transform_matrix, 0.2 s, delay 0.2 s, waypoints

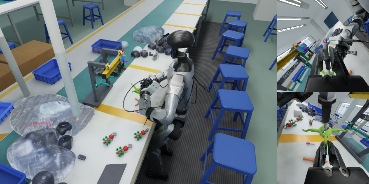R 222 15 118, 55 82 -15, 81 -47 35, 6. L 179 37 215, 16 -98 15, -69 -22 -69, 12. Camera -34 966 893, 22 -75 -63, -96 -28 0
right matrix: -0.218 0.809 0.546 0.222 0.317 -0.470 0.824 0.015 0.923 0.352 -0.154 0.118; gripper: 0.006
left matrix: -0.706 -0.691 0.155 0.179 -0.001 -0.218 -0.976 0.037 0.708 -0.689 0.153 0.215; gripper: 0.012

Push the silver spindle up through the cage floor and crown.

right matrix: -0.252 0.800 0.544 0.220 0.347 -0.450 0.823 0.014 0.904 0.396 -0.164 0.121; gripper: 0.000
left matrix: -0.708 -0.691 0.150 0.179 0.005 -0.216 -0.976 0.037 0.707 -0.690 0.156 0.215; gripper: 0.000
